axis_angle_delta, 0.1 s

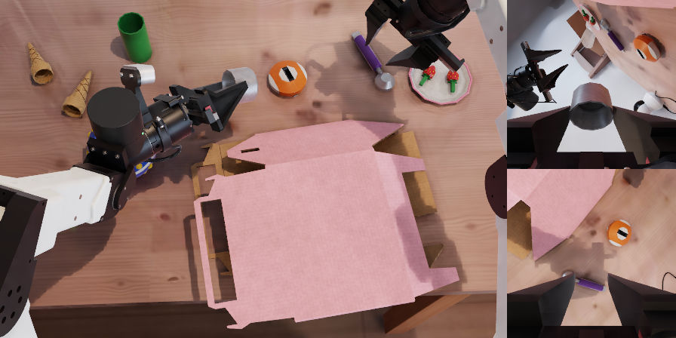R 475 -174 164, 11 32 -94, 63 71 32, 39. L 426 39 158, 56 -82 -13, 50 46 -73, 49. Camera -2 29 885, 39 -2 -92, -4 -100 0

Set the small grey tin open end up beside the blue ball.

right position: 1.2 -3.8 -1.8; rotation: -0.98 -0.20 -0.04 12.3; gripper: 3.0
left position: 0.2 0.9 -1.8; rotation: 0.89 0.03 -0.45 11.2; gripper: 3.8
